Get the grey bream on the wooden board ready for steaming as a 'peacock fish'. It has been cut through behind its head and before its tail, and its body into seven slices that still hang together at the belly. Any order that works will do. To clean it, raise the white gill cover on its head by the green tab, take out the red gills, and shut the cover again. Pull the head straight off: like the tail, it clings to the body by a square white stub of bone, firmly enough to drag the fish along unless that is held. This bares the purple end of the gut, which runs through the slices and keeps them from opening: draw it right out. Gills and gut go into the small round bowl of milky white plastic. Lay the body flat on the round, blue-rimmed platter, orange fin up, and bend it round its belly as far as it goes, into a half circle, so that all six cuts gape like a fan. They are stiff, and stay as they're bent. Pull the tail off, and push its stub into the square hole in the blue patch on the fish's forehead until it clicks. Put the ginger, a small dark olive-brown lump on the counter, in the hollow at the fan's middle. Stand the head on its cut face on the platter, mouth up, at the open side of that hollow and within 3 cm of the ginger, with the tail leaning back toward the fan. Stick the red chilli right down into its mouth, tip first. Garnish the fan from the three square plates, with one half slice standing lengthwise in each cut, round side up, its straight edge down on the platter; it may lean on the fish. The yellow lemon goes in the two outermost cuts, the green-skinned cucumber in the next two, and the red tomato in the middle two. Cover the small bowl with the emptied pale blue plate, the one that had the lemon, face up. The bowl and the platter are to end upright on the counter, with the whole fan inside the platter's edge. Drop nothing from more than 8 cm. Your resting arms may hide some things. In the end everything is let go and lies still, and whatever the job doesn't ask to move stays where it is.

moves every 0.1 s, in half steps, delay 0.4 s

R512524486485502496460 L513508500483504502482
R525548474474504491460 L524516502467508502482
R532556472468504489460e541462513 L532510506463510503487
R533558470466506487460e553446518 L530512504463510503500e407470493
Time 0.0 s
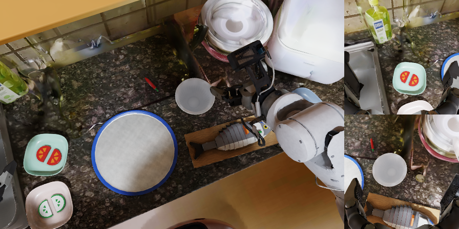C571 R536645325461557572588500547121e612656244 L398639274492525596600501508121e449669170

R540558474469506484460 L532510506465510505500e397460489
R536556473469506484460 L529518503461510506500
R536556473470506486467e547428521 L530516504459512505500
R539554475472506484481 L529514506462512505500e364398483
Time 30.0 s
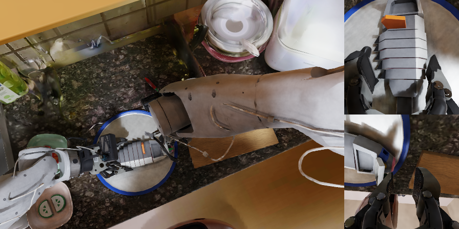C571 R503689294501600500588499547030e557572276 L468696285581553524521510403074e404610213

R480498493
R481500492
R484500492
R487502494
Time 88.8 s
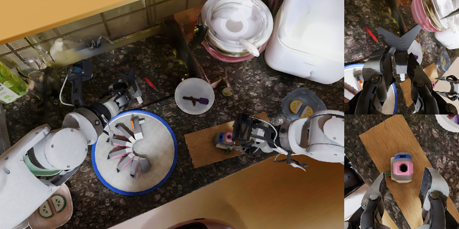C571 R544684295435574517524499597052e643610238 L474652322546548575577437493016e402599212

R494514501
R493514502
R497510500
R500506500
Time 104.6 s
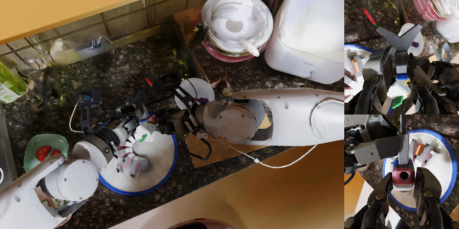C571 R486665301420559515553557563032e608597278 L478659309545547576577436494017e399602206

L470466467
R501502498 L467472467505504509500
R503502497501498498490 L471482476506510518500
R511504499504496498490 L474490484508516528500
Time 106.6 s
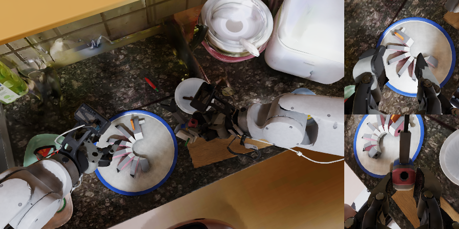C571 R512671300425564514544532584033e627599264 L462658291539568562581506442040e394587191

R552512497509492495490 L478494489507526526500
R554512498511492493490 L478496489507528526500
R551514495511490493490 L476496491508526528500
R547512497509490495490 L476496491508526528500
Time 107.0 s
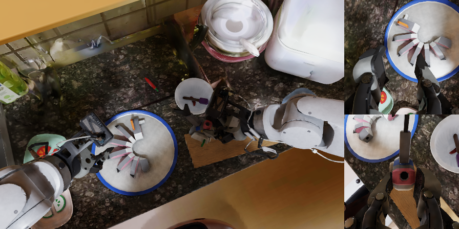C571 R524674300427567514537522590033e634601256 L457659287536574557562527426040e393586189

R544512497509492495490 L478496489507526529500
R541510501509492495490 L479496491505528525500
R538510498509490495490 L481496489504532524500e496506489
R534510500511490493490 L476496491504530524500e496508489
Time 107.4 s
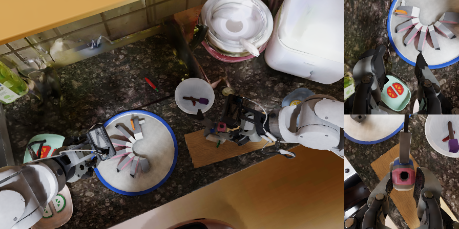C571 R534676299429569513530513594032e639604248 L453660284531579553539540417040e393584187

R530508502511490493490 L481496492503530521500
R520508501508492496490 L482498490503530521500
R514512502505496497490 L478496492505530522500
R508516499 L479496491503530521500
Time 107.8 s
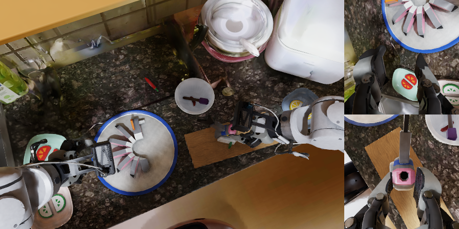C571 R541678298431571513524506597032e642607242 L449661280527583549515546413040e393583186

R505518497 L482496493502528520500
R503514497 L488494498503516513500
R501512496 L490494499501518511500
R501512498 L491496495501524514500
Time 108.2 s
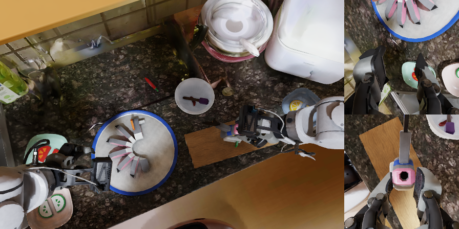C571 R545679299432572514518498598032e643608239 L445662277524587543483548414040e393583185

R501514498 L490496499501520514500
R501514498 L491496498500520513500e509470508
R500514497 L490496497501524514500e511464509
R500514497 L486494498501522514500
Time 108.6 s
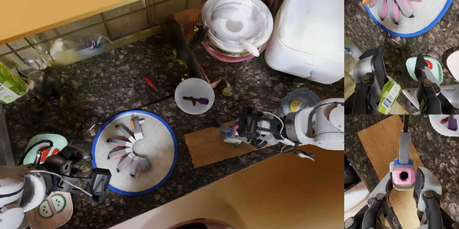C571 R546681299433573514518498598032e643608240 L443663275521589540465545418040e393582185

R500510497 L493494502502510507500
R501506498 L496492505
L499494504
L500494503
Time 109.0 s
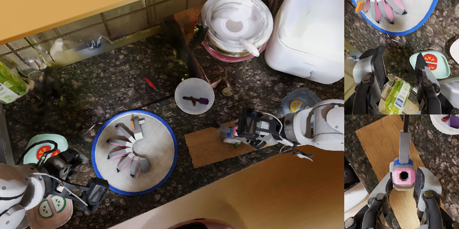C571 R546683299433573514518498598032e642608241 L441663274519591537448541425040e394578186

R500502497 L500494503
R500502497 L499494504
L499494504
L499494504
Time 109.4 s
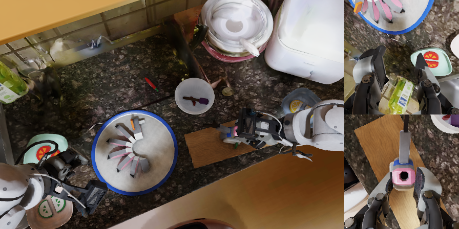C571 R546684299433573513518498598032e642607241 L441663274517591536445540427040e395577186

L499494504
L499494504
L499494504
L499494504
L500496503
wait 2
R498506499
R498510499
R500512500
R503512503
R503514503
R503512503
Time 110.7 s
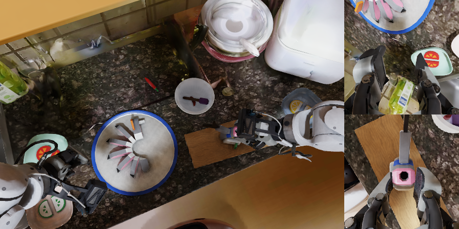C571 R546684299433573513518499598032e642607241 L441663274518591537445540427040e395577186

R502508501
R500504503
R500502503
R503500503
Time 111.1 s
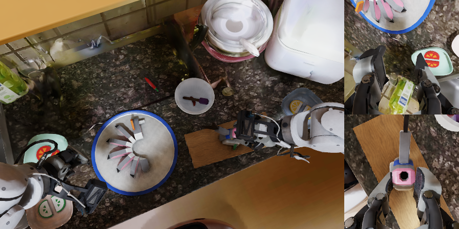C571 R546687298432573513518499598032e642607242 L441663274518591537445540427040e395577186

R503500503
hold
hold
hold
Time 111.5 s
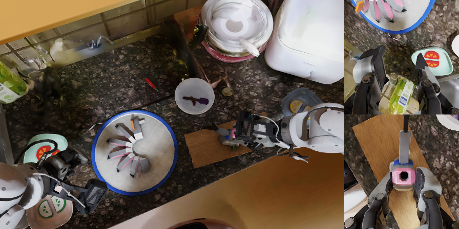C571 R546688298433573513518499598032e642607243 L441663274518591537445540427040e395577186

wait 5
R502498501500500500524 L492504494498510506500
R502498501500500500524 L486510488497522510500
R507490501502500501521 L482514485497524513500
R513482497500500500505 L483514483497524513500
R522464495 L483514483497524513500e513470506
R531448494 L483514483497524513500e515466507
R524446499504500501500 L479514482496524515500
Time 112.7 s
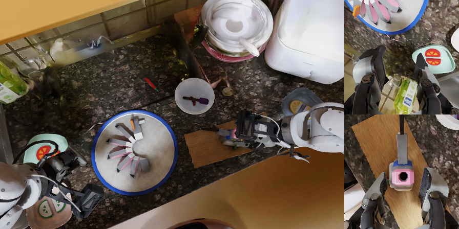C571 R546687298433573513518499598053e642607242 L439663273517592534436537432040e395576186

R512452505506498499500 L480514483497526513500
R492454509511488496500 L482512485497526513500
R479454516518482491500 L483514483497524513500
R464452522524476486500 L483514483497524513500
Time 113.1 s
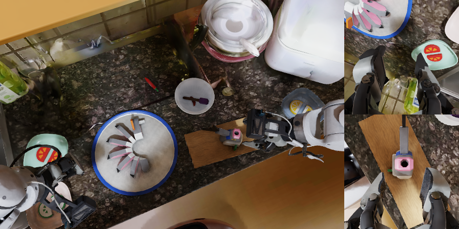C571 R552681297433574513517499599055e644610235 L436666270515594530422530445040e397572186

R455450525527472486500 L483514480495524512500
R447460529524470486500 L481514482494526510500
R442470532521468484500 L481514482494526510500
R440484538521470484500 L480514483494524510500
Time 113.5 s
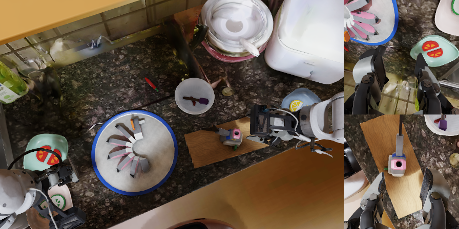C571 R551672300436575514509489599055e644609235 L432668267511596527411522460040e398569187

R435492540520470485500 L481514482495526509500
R437502538517470486500 L479514482495526509500
R437504538517470483500 L479514482494524510500
R436504536517472483500e432480569 L480514483494524510500
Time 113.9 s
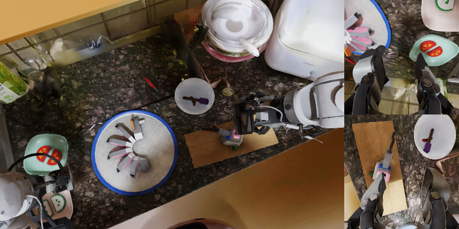C571 R541665306441579514487473595055e639603248 L429671264509597522404514477040e399567188

R434502536517472486500e432488563 L481514482495526509500
R435504534517472486500 L479514482495526509500
R436504536516470484500 L479514482494526510500
R434502536516470484500 L479512482494526510500
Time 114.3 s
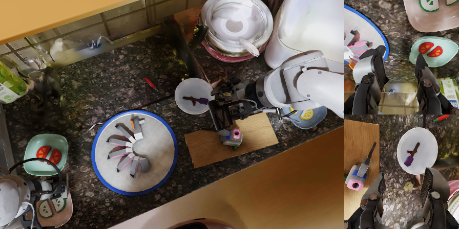C571 R529664315447583514465463586055e627595263 L425673261507598517400508495040e400565189

R434504539517472486500 L481512482494526510500
R434504536517472486500 L480514483494524510500
R436504536517472486500 L480514483495524509500
R434506536517472486500e407472524 L481514482494526508500
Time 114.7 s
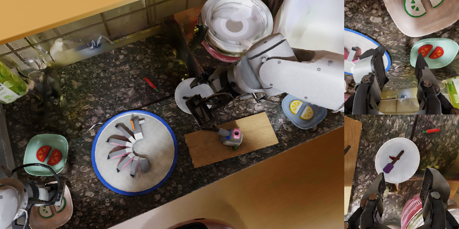C571 R517664323453587515445458572055e613592274 L422676258504599513401502514040e401564190

R434508536517472486500e401468519 L483512483492526506500
R444516536520468483500 L482512485492526506500e524476525
R448524535520468483500 L480514483492526506500e530472530
R458538522515468482500 L477510484492526509500
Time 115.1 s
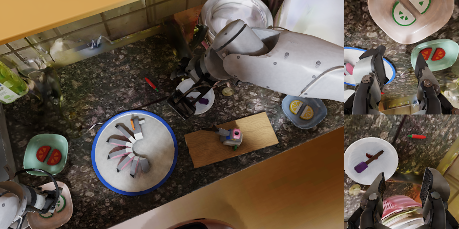C571 R505664331458589517428456554055e598589281 L418678255500600510405497532040e403562191

R466546516511466481500e412492499 L480510483492526509500
R474552512511466481500e416496495 L483510486492526506500e530480530
R482552516515468479500 L483512486492524506500e539476538
R481556510514468480500 L479510485492522509500
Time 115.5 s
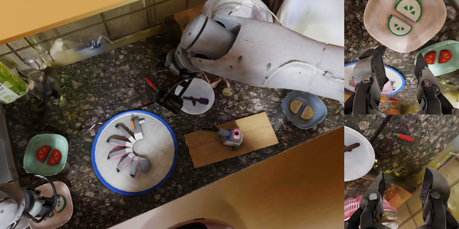C571 R494667339465591521414459531055e580586284 L415680252498600505414495550040e407559195

R483560504511470481500 L485508487492520506500
R489540501505482488500 L492506491495512503500e533484530
R490532499505484491500 L492506491495516503500e554476545
R491532505506482490500 L486506488492522504500
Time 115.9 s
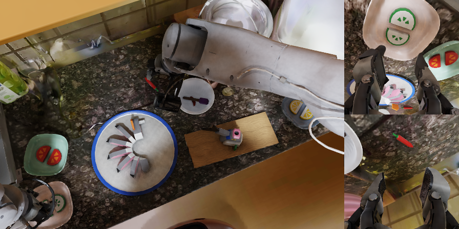C571 R489677342471593522405470506055e566587283 L412682250494600501424495565040e412556201

R493528499502488491500 L486504491493516505500
R493522499503484490500 L484504492492516506500e597486568
R494522501506476487500 L489508488492522504500e636498590
R496518499505484491500 L482504487492516506500
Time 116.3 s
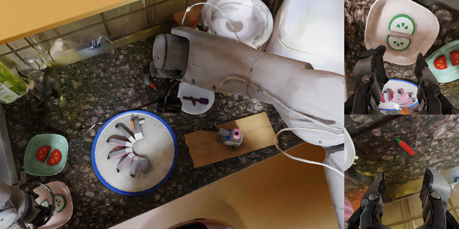C571 R487684343476594523403478490055e558590282 L412683248493600499433496574040e420553207

R497518497503484490500 L480504483491514508500
R497516500505480488500 L488504490493516505500
R494518498505480488500 L486506488492518506500
R496516499505480488500 L486504488492510506500
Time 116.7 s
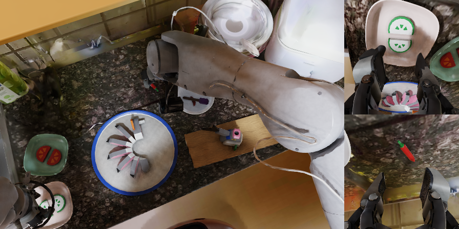C571 R486687344480595524403485479055e553593281 L411684249493600497442498582040e437550219

R496516499505480488500 L489502491496504505500
R496516499503480487500 L495500496
R497512497501488493500 L498502496
R497508497
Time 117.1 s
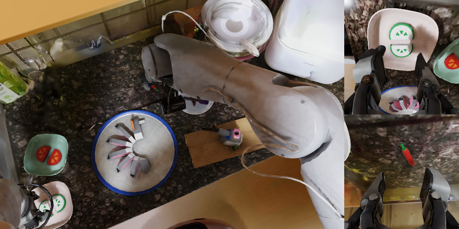C571 R485690344484596525407493465055e548595280 L409684247489599494452500588040e457556230

R500504497
R500504497
R500504497
R500504497
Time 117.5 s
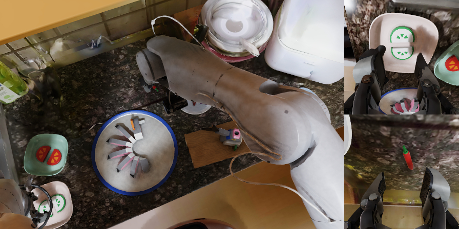C571 R485692345487596525410500456055e544598278 L409684246488599494453500588040e460558232

R500504497
R500504497
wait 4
R498506499500498500479
R496510499500496500479
R496512499500494500486
R497512500
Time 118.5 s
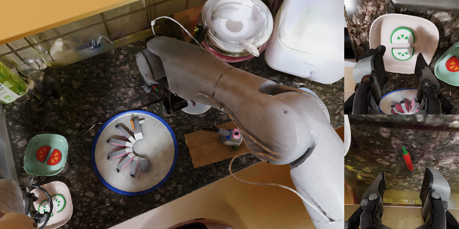C571 R485693344487596525410500455055e544598278 L408684246488599493453500588040e460558232

R497514500501496498500
R497510500
R498510499
R500510500
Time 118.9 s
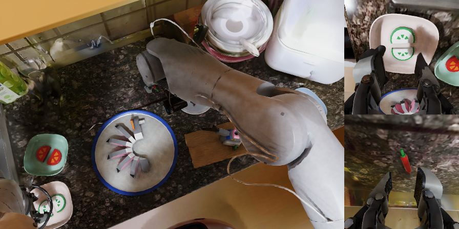C571 R484694344486596525412499453035e544599278 L408684246488599493453500588040e460558232

R500514500
R497512500500498500500
R499512502
R500512500
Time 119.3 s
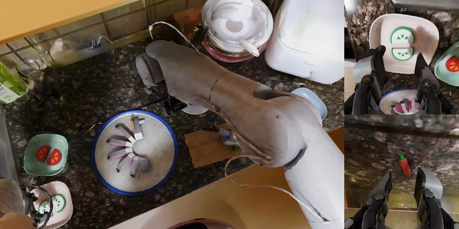C571 R484696344486596525412500452035e543601278 L408684246488599493453500588040e460558232

R501512498
R501512498
R502512501
R500512503
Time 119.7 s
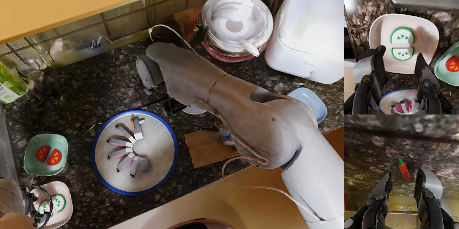C571 R483699344486596525413500451035e542604278 L408684246488599493453500588040e460558232

R500512500
R500512500
R500510500
R502506501
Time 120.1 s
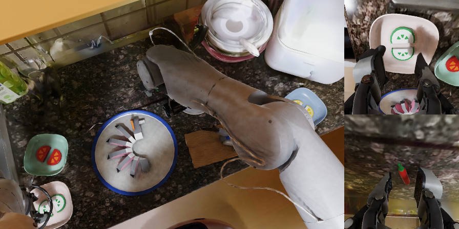C571 R483701344486596525413500451035e542605277 L408684246488599493453500588040e460558232

R500500500
hold
hold
hold
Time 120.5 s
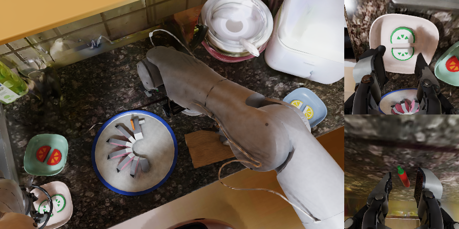C571 R483702345486596525413500451035e541607277 L408684246488599493453500588040e460558232

hold
R500500500500500500465
R500500500502500501465
R500498500502500501478
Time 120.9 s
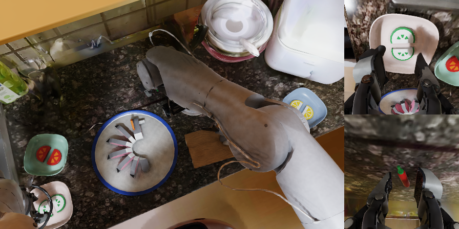C571 R483702345486596525413500451035e541608277 L408684246488599493453500588040e460558232

R502498501500500500491
R502494501500502500491
R502490501500502500491
R499466502
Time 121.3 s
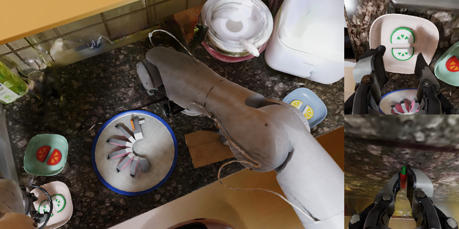C571 R483702345486596525413500451010e541607277 L408684246488599493453500588040e460558232

R500444503
R502434501
R507436498
R515448492495512512491
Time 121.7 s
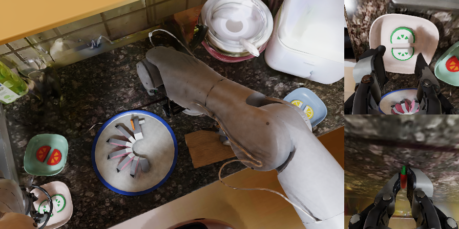C571 R483701344486596525413500451009e542605277 L408684246488599493453500588040e460558232

R520456488491522521491
R531466482488528524491
R534466479488528524491
R536468475487528525491
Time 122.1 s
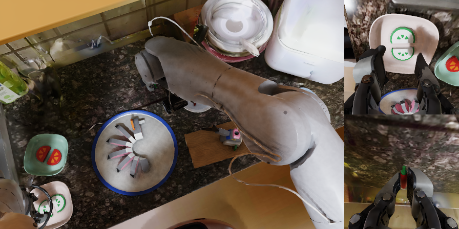C571 R484692344486596525413500451009e544597278 L408684246488599493453500588040e460558232

R536468478487530525491
R536470478487530525491
R535470477487528525491e598496504
R536472475487528525491e601502501
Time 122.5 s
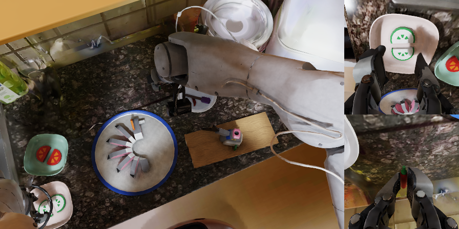C571 R489684339474594521406481470009e560587282 L408684246488599493453500588040e460558232

R535474474488530527491
R537476474487528525491
R539476472485526524491
R539476475482526524491
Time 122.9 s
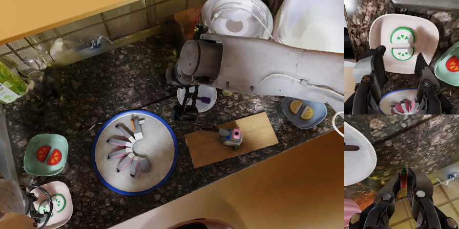C571 R496679335462591519407463492009e577584283 L408684246488599493453500588040e460558232

R539476472478524523491
R540478474478524523491
R540480474478524523491
R542482472478524523491
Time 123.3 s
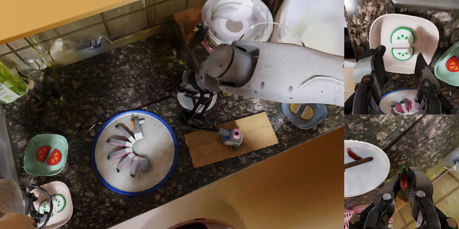C571 R503675329451585519416448514009e595586281 L408685246488599493453500588040e460558232

R542482475478524523491
R540482474478524523491
R542484472478524523491
R543486471478524523491
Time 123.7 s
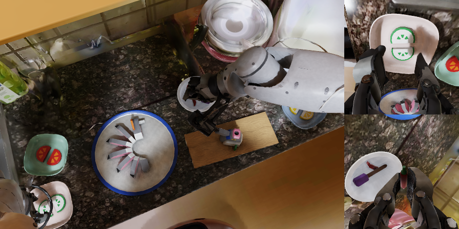C571 R510672324441579514429440536009e609589276 L408685246488599493453500588040e460558232

R543486473478524523491
R543486473478524523491
R542488472476524522491
R540488471474522522491
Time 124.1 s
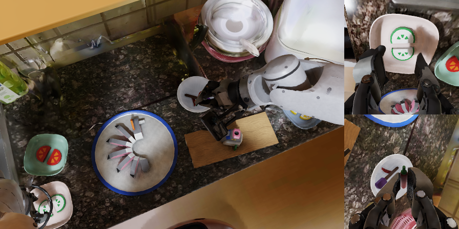C571 R518669318430571512446437557009e622594268 L408685246488599493453500588040e460558232

R540488471471518523491e542534441
R542490472471516523491
R542492472471516523491
R540494471471516523491
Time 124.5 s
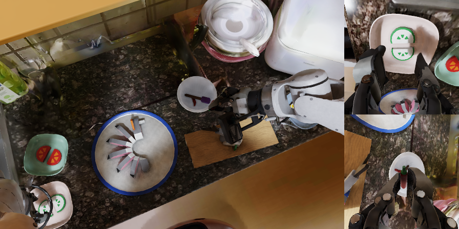C571 R526668312422562513467442574009e633599257 L408685246488599493453500588040e460558232

R540494471469516521491
R539496472471516520491
R536494475472514521491
R521496484483508512491
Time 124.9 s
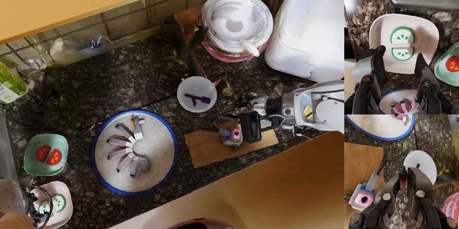C571 R534666307415551511484455588009e640605247 L408685246488599493453500588040e460558232

R518500491481508510491
R515496489473508517491
R520500488468510520491
R520502488468510520491
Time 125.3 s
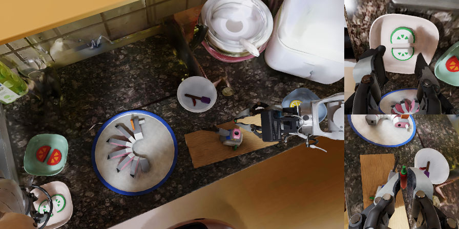C571 R541665302409541510497472596009e643608238 L408685246488599493453500588040e460558232

R514502493480506512491
R508508496491504505491
R505508497495502503491
R505512497495502503491
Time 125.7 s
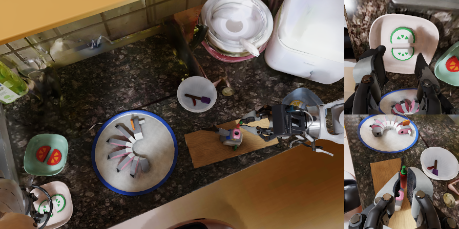C571 R544664299405532508505490599009e644609235 L408685246488599493453500588040e460558232

R503512500
R500514500
R500512500
R500508497
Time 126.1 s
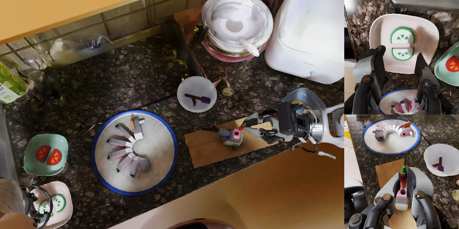C571 R545665298404528508508498600009e644609235 L408685246488599493453500588040e460558232

R500502500
hold
hold
hold
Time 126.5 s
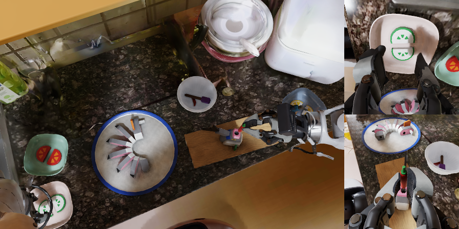C571 R546667298404527508508499600009e644609236 L408685246488599493453500588040e460558232

R500504500
R501510498
R501512498
R501512498
R501514498
R501514498
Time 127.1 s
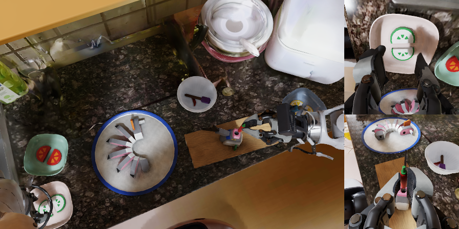C571 R546668298404527508508499600009e644609237 L408685246488599493453500588040e460558232

R501514498
R500514500
R500514497
R500514497
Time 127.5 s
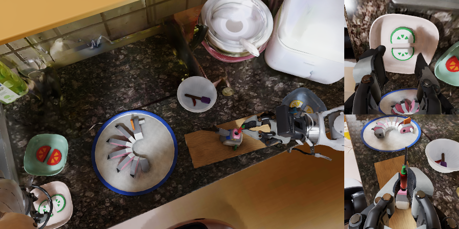C571 R546670298404527508509499600009e643609238 L408685246488599493453500588040e460558232

R500514500
R500514500
R501514498
R500516497
